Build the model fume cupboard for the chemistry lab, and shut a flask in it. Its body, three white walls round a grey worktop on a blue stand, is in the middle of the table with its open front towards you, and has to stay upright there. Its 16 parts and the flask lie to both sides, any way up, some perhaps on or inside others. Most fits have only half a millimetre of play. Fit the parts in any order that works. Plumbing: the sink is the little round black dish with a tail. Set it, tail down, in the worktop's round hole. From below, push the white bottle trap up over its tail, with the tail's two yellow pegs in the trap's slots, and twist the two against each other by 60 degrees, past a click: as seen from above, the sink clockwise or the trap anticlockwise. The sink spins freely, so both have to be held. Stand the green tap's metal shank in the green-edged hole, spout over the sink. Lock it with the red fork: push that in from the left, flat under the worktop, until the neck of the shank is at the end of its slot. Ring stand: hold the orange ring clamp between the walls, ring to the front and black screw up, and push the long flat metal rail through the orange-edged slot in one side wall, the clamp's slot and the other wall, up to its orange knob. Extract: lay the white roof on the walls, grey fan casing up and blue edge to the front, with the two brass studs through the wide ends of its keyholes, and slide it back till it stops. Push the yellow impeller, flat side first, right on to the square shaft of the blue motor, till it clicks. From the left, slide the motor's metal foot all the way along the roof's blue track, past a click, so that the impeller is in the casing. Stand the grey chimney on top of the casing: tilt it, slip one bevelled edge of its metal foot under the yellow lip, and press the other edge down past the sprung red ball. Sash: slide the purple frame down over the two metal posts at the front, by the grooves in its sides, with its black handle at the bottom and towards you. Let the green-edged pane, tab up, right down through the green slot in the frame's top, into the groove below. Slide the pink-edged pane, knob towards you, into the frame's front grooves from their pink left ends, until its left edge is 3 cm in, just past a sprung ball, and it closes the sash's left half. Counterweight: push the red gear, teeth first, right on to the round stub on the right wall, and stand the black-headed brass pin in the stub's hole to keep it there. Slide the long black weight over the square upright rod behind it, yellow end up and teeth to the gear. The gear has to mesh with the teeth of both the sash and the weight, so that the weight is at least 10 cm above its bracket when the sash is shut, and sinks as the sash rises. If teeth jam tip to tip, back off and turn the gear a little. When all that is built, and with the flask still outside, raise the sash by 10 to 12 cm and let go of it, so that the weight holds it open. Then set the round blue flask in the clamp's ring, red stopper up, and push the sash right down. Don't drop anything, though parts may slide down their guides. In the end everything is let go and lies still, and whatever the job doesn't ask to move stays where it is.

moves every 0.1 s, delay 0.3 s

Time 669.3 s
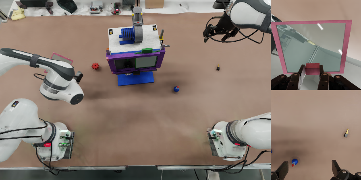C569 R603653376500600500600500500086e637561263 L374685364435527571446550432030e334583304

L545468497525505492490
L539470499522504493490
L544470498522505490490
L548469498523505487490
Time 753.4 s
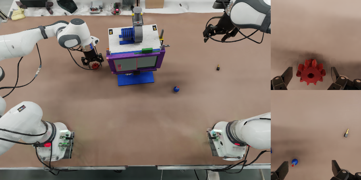C569 R603653376500600500600500500086e637561263 L426729383507597475597499524079e327634332

L499499499
L498498499
L498498499
L498498499
L499498500
L499498500
L499498500
L499498500
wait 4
L499500499500500500460
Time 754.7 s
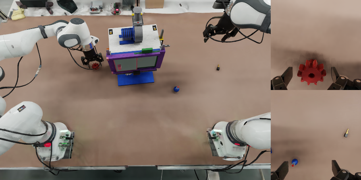C569 R603653376500600500600500500086e637561263 L426729383507597475597500524079e327634332

L499500499500500500460
L499500499500500500460
L499500499500500500460
L500500499500500500460
L500500499500500500460
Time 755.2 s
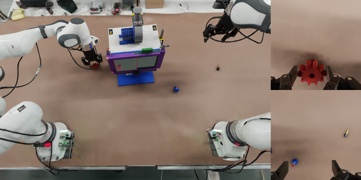C569 R603653376500600500600500500086e637561263 L426729383507597475597500524058e327634332

L500500499500500500460
hold
hold
hold
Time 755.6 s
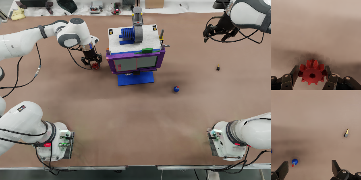C569 R603653376500600500600500500086e637561264 L426729383507597475597500524057e327634332

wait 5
R494497498496503501500 L501488499
R489494497493506502500 L501477499
R481490496488511503500 L504463500500499496490
R475487497485514503500 L504453501500499493490
R477490500486512503500 L502458501500499493490
R477491502487512502494 L502458501500498491490
R477493501487512502494 L504458500499498489490
